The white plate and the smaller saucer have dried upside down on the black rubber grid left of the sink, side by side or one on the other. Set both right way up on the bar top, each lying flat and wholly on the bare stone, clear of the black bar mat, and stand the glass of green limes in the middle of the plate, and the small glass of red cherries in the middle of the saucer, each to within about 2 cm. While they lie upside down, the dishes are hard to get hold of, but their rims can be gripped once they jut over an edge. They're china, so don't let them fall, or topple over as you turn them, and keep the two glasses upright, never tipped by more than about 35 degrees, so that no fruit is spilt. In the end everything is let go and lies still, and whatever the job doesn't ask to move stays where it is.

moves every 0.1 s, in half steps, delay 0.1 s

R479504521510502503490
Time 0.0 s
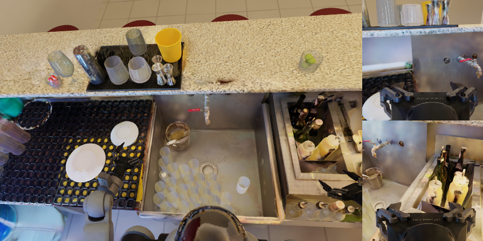C559 R614740320473558577594500533103e605706178 L419737362530525592595502469102e397746207

R459508545521504507490
R443510551523502509492e494518501 Le471468490
R443508551521502511488e501510504 Le463456487
R443512549517502510490 L500504498
R441510550517502510493
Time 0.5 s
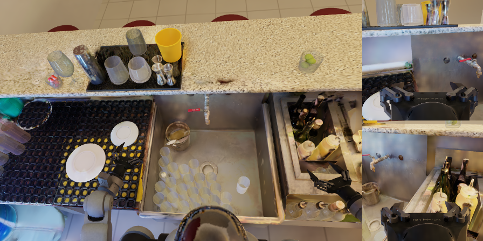C559 R604742332474541587596501529086e605711180 L419737362530525592595503469102e393742205

R439504550515502510488 Le469462492
R439504550513502510489 Le461450489
R439502550513502510492
R439500548509500511488
R437498548507500511490 Le473462494
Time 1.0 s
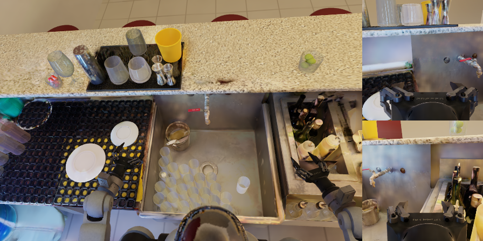C559 R590744345474529592596506526072e609718186 L419737362530525592595503469102e389737205

R437496548507500509493 Le467456493
R433496545505498509488 L495506507497508508500
R433494543503498506489 L488508516496514514500
R435490544501498506493 L477510521496514518500
R432488539499498504488 L477512521496514518500e439438532
